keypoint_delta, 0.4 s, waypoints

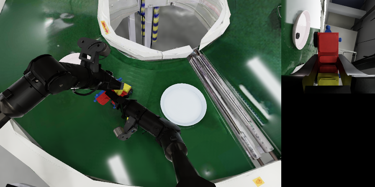R -110 600 281, -79 8 61, -19 -97 -12, 31. L -104 540 306, 31 84 45, -92 13 38, 27. Camera 748, -1 90 43, 100 1 0

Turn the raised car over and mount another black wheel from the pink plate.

R500500500494469496506530504 L501502502528494491478501512
